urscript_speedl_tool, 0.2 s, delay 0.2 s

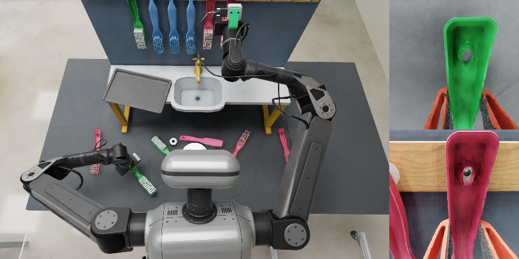R 126 572 684, 3 0 100, 100 -2 -3, 25. L -281 1111 294, -1 100 5, 73 -3 68, 26. Camera 1172, 1 91 41, 100 -1 0

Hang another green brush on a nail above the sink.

speedl(in_tool([0.003, 0.002, -0.018, -0.02, 0.01, 0.00]), a=5) # right
rq_move(136) # right
speedl(in_tool([0.136, 0.106, -0.208, -0.26, 0.48, 0.32]), a=5) # left
rq_move(255) # left
